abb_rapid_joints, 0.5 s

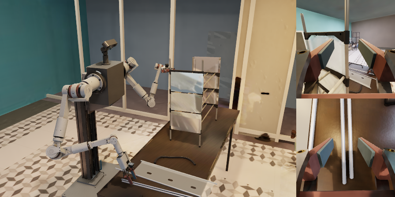R joints 98 -51 -113 -112 25 80 34, 365 -378 26, 42 -2 -91, -4 -100 0, 50. L joints 48 85 -121 -123 -89 99 20, 402 310 599, 42 -90 14, -90 -43 -5, 49. Camera 944 -1679 1114, -32 88 -34, 94 34 0
T_ROB_R: MoveAbsJ [98.2,-51.4,-113.2,-111.9,25.4,79.9,34.0], vmax, fine, tool0;
T_ROB_R: g_MoveTo 50.0;
T_ROB_L: MoveAbsJ [48.2,84.9,-121.1,-123.3,-89.4,98.8,20.1], vmax, fine, tool0;
T_ROB_L: g_MoveTo 49.5;

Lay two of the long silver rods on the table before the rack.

T_ROB_R: MoveAbsJ [99.0,-51.5,-113.2,-111.2,25.7,79.8,33.6], vmax, fine, tool0;
T_ROB_R: g_MoveTo 43.2;
T_ROB_L: g_MoveTo 50.3;
